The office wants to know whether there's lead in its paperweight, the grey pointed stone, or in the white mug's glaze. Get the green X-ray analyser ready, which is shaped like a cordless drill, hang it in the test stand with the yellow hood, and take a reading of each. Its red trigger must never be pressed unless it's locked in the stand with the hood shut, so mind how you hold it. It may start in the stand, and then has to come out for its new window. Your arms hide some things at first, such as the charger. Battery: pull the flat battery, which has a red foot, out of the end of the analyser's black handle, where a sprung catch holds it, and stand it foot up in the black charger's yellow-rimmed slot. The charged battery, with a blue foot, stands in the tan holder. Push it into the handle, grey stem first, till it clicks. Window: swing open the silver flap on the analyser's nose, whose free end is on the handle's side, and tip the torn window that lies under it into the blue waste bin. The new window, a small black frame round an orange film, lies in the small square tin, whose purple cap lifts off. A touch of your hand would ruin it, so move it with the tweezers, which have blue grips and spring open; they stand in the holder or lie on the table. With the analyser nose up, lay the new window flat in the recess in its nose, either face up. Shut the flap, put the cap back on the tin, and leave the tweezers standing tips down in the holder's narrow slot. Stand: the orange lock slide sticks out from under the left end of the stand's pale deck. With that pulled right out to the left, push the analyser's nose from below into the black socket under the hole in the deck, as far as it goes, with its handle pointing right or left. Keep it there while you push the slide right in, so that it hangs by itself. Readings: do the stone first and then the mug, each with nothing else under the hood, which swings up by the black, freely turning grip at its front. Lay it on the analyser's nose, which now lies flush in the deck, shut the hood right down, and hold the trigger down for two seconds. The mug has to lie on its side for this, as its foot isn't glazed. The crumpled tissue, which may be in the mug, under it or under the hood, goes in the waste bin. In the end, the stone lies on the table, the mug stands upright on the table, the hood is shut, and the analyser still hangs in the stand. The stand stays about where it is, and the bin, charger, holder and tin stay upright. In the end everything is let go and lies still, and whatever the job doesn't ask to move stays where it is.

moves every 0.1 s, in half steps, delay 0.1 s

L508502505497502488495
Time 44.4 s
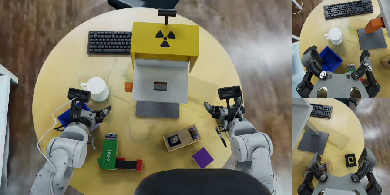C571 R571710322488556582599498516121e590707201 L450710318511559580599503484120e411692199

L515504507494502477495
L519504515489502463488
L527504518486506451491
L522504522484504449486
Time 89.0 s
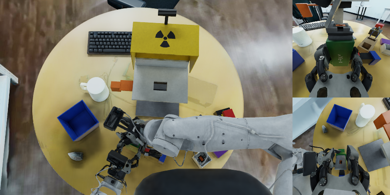C571 R476705291434572523541510591056e595646273 L489731285542509590591500458065e401684194

R500500500500500500506
hold
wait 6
R504478500
R508458499
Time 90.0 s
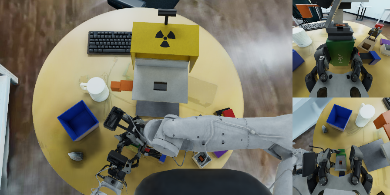C571 R476705291434572522541510591061e597645272 L489730285542508590591500458065e401684194

R533450494
R555454488504500500500
R574474474
R581490460
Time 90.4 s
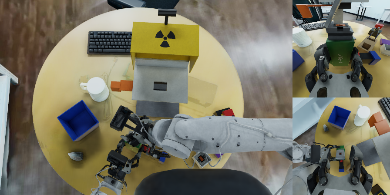C571 R486696288434571523541509591061e605642269 L489730285542508590591500458065e401684194

R563504467e559512462
R538504479e536514475
R515502487
R504500496
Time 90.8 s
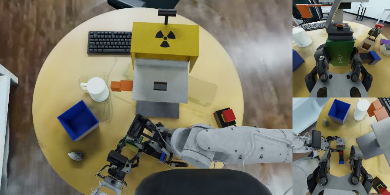C571 R495696283434571523541509591061e614643264 L489730285542508590591500458065e401684194

hold
hold
R492510503
R483520507
R475532508
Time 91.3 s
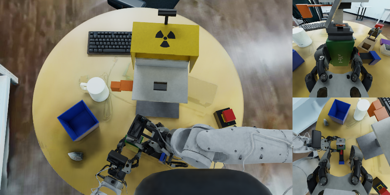C571 R493698284434571524541508591061e613644264 L489730285542508590591500458065e401684194

R471536510
R477530506
R484524505
R492514503502500498494
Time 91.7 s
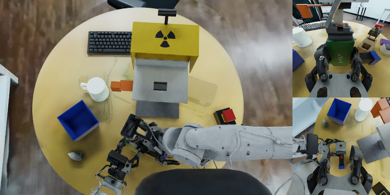C571 R489703285434571523541508591061e608646267 L489730285542508590591500458065e401684194

R498506500502500498494
R500502500500500500488
R500502500500500500488
R500500500500500500488
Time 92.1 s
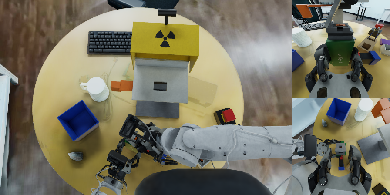C571 R488704285434571524541508591048e607647267 L489730285542508590591500458065e401684194

R502502500500500500488
R502502500500500500488
R502502500500500500488
R502502500500500500488
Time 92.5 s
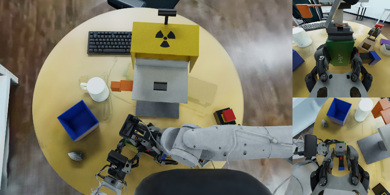C571 R488704285434571524541508591036e607647267 L489730285542508590591500458065e401684194

R502502500500500500494
R502502500500500500494
R502502500500500498494
R500502500500500498504
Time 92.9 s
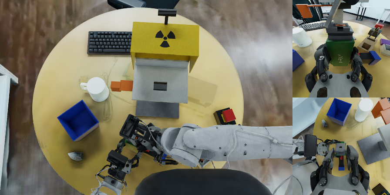C571 R488704285434571524541508591036e608647267 L489730285542508590591500458065e401684194

hold
hold
R485496507
R469490516
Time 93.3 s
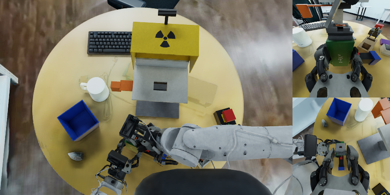C571 R488704286435572524541507591036e605647268 L489731285542509590591500458065e401684194

R452492522
R444498524 L506496496
R455510517 L508494497
R465518511 L506492496
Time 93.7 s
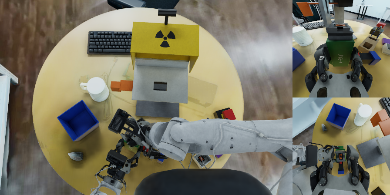C571 R478703290434571525541507591038e598647271 L488731285541510591591500458065e401684194

R482514503498500500525 L506492498
R494510498498500500525e496514500 L506492500
R500504498498500500517e500510498
hold
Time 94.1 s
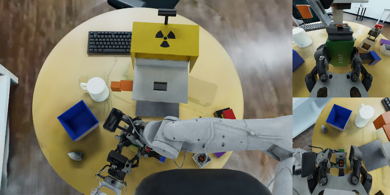C571 R476706290434571524541508591061e595649272 L489730285542508590591500458065e401684194

hold
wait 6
R504480500
R510462503
R528462502502494498500
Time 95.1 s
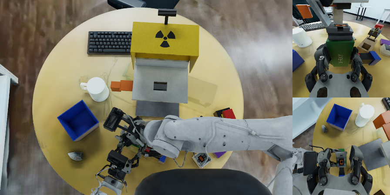C571 R477702291434572523541508591061e598648272 L489730285542508590591500458065e401684194

R544476495502488496500
R581510496503480490500
R607534494505472486500
R622554503505470482500e580506450 L486496501493498489490
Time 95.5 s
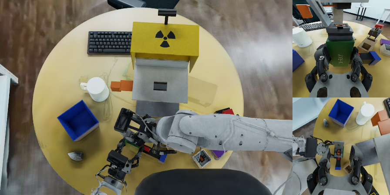C571 R492703289436575514527504596061e608644267 L489730285542508590591500458065e401683194

R620558505505468482500e568514451 L474490504488496479490
R616562509503470482500 L459478513483492467490
R616564511503472482500 L450474518477488456490
R617564513504470480500 L446474522477486454490
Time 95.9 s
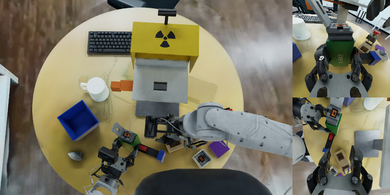C571 R516715290444583501501499600061e620645258 L482729287540512591589472465065e398680192

R617562515504470480500 L448476524477484454490
R615560517504472480500e526514470 L450478524477484454490
R617560515504472480500e522518474 L452478524478484452490
R601554516501476484500 L450478524480484452490
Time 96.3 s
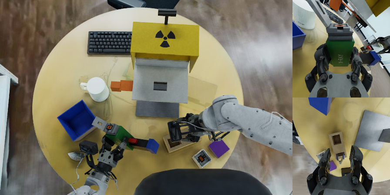C571 R540727292457590492477498597061e626646253 L472726291533517593576437484065e395675189

R587546519501478484500 L452478524479486454490
R557532514501486488500 L452480522479486454490
R533520509499494492500 L454480523480486452490e491480483
R514510503 L454482525480484452490e493482483
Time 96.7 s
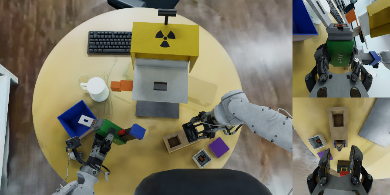C571 R553734295466593488466500594061e627647251 L462723296530522593549413505065e392671187

R504506500 L450482524480484452490
Re497476508 L454486523480486452490
Re495472510 L454488523481486454490
R502498502 L462484519482484446490
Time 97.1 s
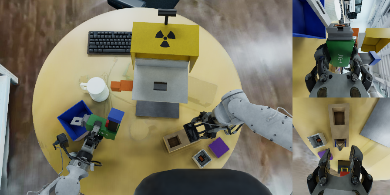C571 R554735295467593487466501594061e626646252 L452722300527528592513404526065e390668186

L467484514484484441490
L469484510485484439490
L467486510485482439490e510504473
Re495476510 L459486511485482439490e514508469
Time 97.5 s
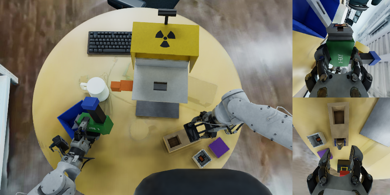C571 R554735295467594488466500594061e626644253 L446719302528528592465414537065e390666183

Re493472510 L451488512485482437490
R504500502 L449490512488484445490
L457490511490486453490
L469492508492490469490
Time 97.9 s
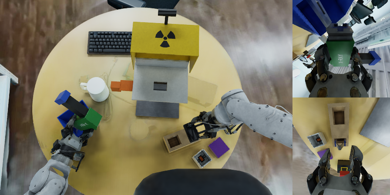C571 R554735295467594487466501594061e625640254 L438719304528528592429442540065e393667179

Re496480506 L479492506497494482490
Re496480506 L492492503501498492490
R504498502 L496492502
L500492502
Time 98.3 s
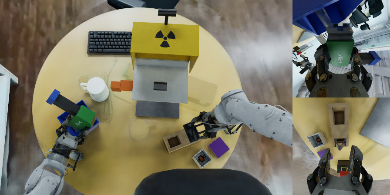C571 R554735295467594487466500594061e624639255 L435719304528528592423449539065e393667177

L500490502
L500490502
L500490504
L502490504
L502490504
L502490502
L502492502
L502492502
L502490502
L502490502
L502492502
L502492502
R496512498502498502500 L502490502
R490526495 L502490502
R489530491498498500500 L502492502
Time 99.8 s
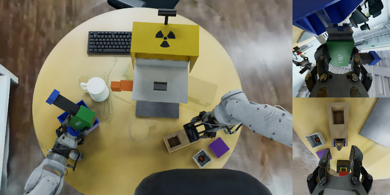C571 R553737295466593488465499594061e624639255 L435719305527528592423449539065e393667177

R490526493e483498517 L500492502
R492520495e485492515 L500492502
R498516498500496498500 L502492502
R496512500 L502492502
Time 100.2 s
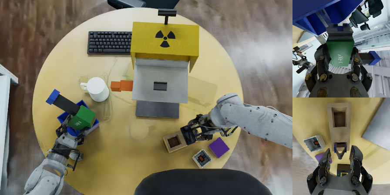C571 R551741294467594487464500593061e622640258 L435719305527528592423449539065e393667177

R496514498 L500492502
R494516496 L500492502
R496514496e487490511 L502492502
R496510496e487484511 L502492502
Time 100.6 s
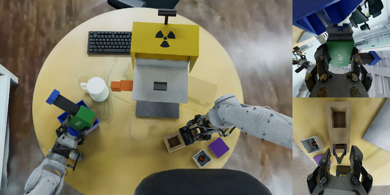C571 R550744294467593487463500593061e620640259 L435719305527528592423449539065e393667177

R502504500500498500472 L500490502
R500500500500500500472 L500492502
R502500500500500500482 L502492502
L502490502
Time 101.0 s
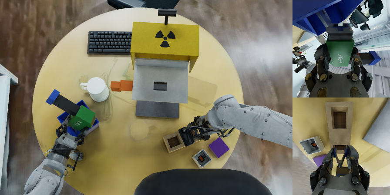C571 R550744294467593487463500593036e619639260 L435719305527528592423449539065e393667177

L502490502
L502490502
L502490502
L502490502
L500492502
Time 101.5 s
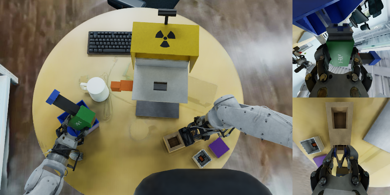C571 R550744294467593487463500593035e619639260 L435718305528528592423449538065e393667177

L500496502
hold
hold
R500478500 L510498499505504510490
R500456500 L518498497508506523490
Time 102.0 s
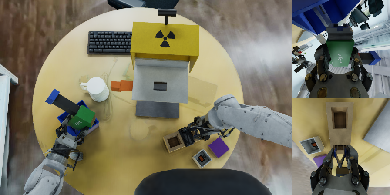C571 R551743293467593486462500593035e620637259 L435717305528527592426445538065e393667178

R498432502502502500500 L539500493513512543490
R498418502502506500500 L553500492518518560490
R503448490502524500500 L555500490519520562490
R508484479502542498500 L547504490519518562490
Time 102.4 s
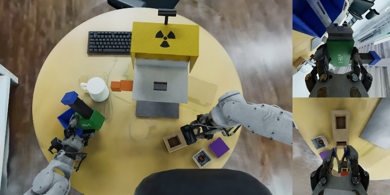C571 R550730293466594491471499596035e624632255 L444718303527526593458417536065e391666181

R513502461498550496500 L539506491517518563490
R511500459498554496500 L535508491517518563490
R511498457496556496500 L539508489520518560490e508516505
R511498455496556496500 L547510484520518554490e514524501
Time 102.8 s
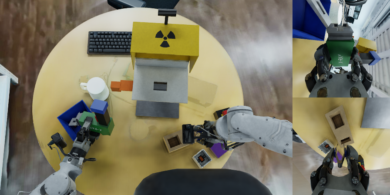C571 R553731286468595504512500599035e630632248 L451720301528526592508404525065e391668184

R511500457496556494500 L560510479524518548490
R511502455494556494500 L572510473527520544490
R509504455494554496500 L574516472525520542490
R510506453492554495500 L570516471525520542490
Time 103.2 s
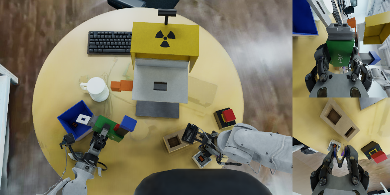C571 R556731279476596515553500585035e634635242 L466722296534519592544410502065e394673185

R511508455492552493500e509528485 L570516471527520542490
R509510459494550494500e507530488 L572514471527520542490
R504508468496534498500 L572514471527520542490
R502506476496520500500 L572512471529520542490
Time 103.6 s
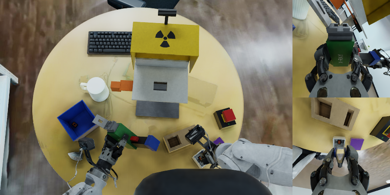C571 R559733271486597518578500562035e635638240 L481725290544514589569432476065e398679187

R501502490498510500500 L572512471529520540490
R498502496 L574512472529520540490e523528508
L574514472531520540490e525528510
L574514472531520540490
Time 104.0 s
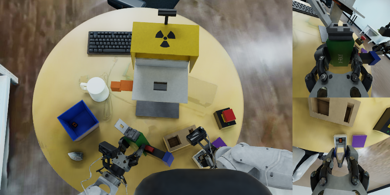C571 R559733270487598517581500558035e636639239 L496728284554510584581465452065e402684190

L574514476529520538490
L574512480527518534490
L553508488520512524490
L537502493515506513490
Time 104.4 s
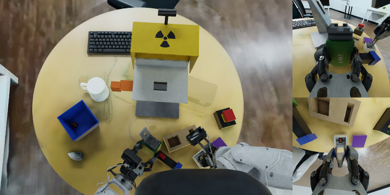C571 R559733270487598517581500558035e635639239 L509731280562511578579496438065e406688194

L516498497510502507490
L508496497
L502496498
L502496498
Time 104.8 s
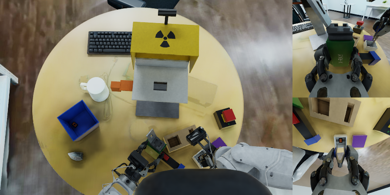C571 R559733270487598517581500558035e635639239 L511732280562510578578501438065e408689195

L502496498
L502494498
L504494498
L504494498
L502494498
L502494498
L502494498
L502494498
L502494498
L502496498
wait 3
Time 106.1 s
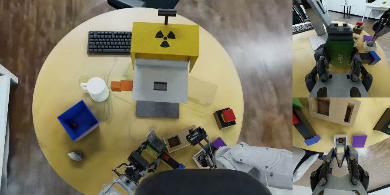C571 R559733270487598517581500558035e635640240 L511731279562510578578501438065e408689195

R498514500
R498528500
R500534498
R502530498498500496500
R502526498
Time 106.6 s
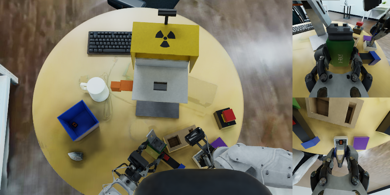C571 R558739270488598517581500558035e634641242 L511731279562509578578501438065e408690195

R500520498
R502512498
R502510498
R502512500
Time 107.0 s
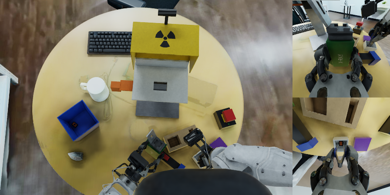C571 R558741270488598517581500558035e633643244 L511731279562509578578501438065e408690195

R502516498
R502516498498498498500
R502512498
R502506500498500500489e502508496
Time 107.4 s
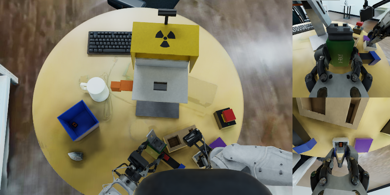C571 R558744270489598516581499559035e632644245 L511731279562509578578501438065e408690195

R502502498500500500489e502508494
R502500500500500500492
R502500498500500500492
R502500500500500500493
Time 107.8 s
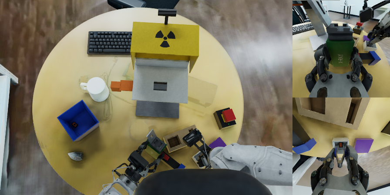C571 R558744270488598516581500559032e632644244 L511731279562509578578501438065e408690195

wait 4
R502478500
R502456500
R492432503
R485418507500498502490
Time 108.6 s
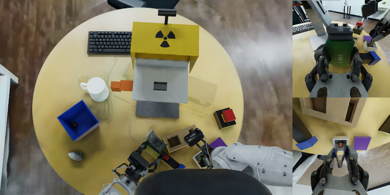C571 R559737270489598515581500559032e633641244 L511731279562509578578501438065e408690195

R448410518498490504490
R418406528496484506490
R402402529498480506490e451480566
R402400527498482506490e447482562
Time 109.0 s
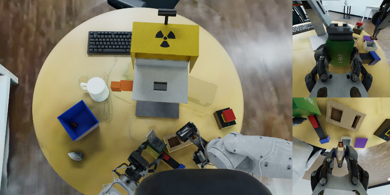C571 R545718273485598509575505566032e627635251 L511731279562509578578501438065e408690195

R396402524497482508490
R396404526499480508490
R393420532503482508490
R391436536504486506490
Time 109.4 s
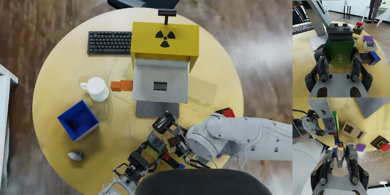C571 R524700278479598505565510575032e614631263 L511731279562509578578501438065e408690195

R414468527502490502490
R436490521502492502490
R469514508
R488528501
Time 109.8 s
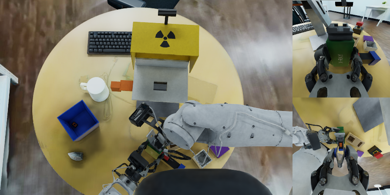C571 R511697282477597505560510579032e603629270 L511731279562509578578501438065e408690195

R498522498
R500508496
R500502500
hold
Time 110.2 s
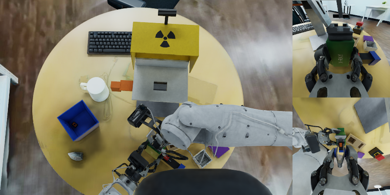C571 R510699282477597504561511579032e602630270 L511731279562509578578501438065e408690195

R498508500
R498514500498502500490
R498518498
R498518500
R498516498
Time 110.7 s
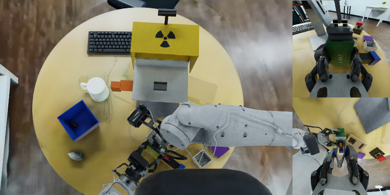C571 R510702282477597504561511578032e601631271 L511731279562509578578501438065e408690195

R500514498
R500508498
hold
R500502500500500500514
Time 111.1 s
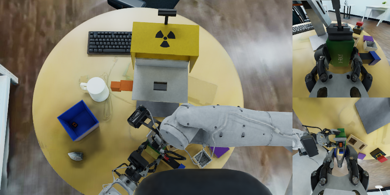C571 R510704282477597504561511578032e601632271 L511731279562509578578501438065e408690195

hold
R500500500500500500496
R500500500500500500488
R500500498500500500492
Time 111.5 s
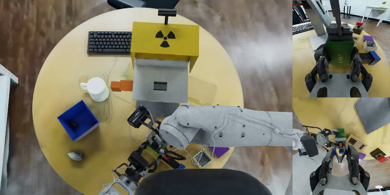C571 R510704282477597504561511578039e601632271 L511731279562509578578501438065e408690195

R500500498500500500493
R500502500500500500493
R500502500500500500493
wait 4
R500486502
R498470504
R500450506
R499436510 L498508500
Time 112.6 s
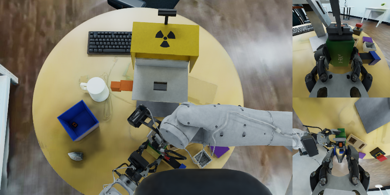C571 R510700282478597503561511578039e602630270 L512730279562508578578501437065e408690195

R517454519504488502504 L496508500
R538484529506478502500
R569524539510462503500 L502496500
R587550543512448503500e569510459 L502496500
